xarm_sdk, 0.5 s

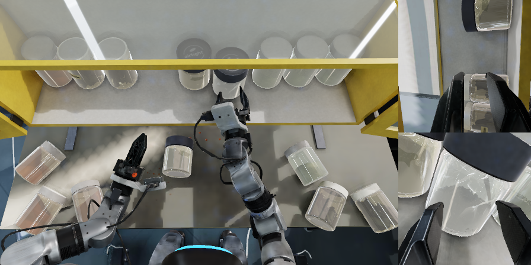R 459 -51 240, 100 8 1, 7 -91 41, 48. L 321 154 240, 91 -31 26, 29 6 -96, 19. Camera 90 7 805, 41 3 -91, 6 -100 0
right.set_servo_cartesian([458.8, -50.7, 240.2, 88.0, -65.6, 96.4])
right.set_gripper_position(493)
left.set_servo_cartesian([321.1, 154.0, 240.5, -74.9, 8.1, -106.6])
left.set_gripper_position(196)

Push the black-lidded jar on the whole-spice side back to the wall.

right.set_servo_cartesian([480.7, -53.6, 235.6, 103.3, -68.0, 78.8])
right.set_gripper_position(500)
left.set_servo_cartesian([321.1, 154.3, 239.6, -75.1, 8.3, -106.4])
left.set_gripper_position(182)
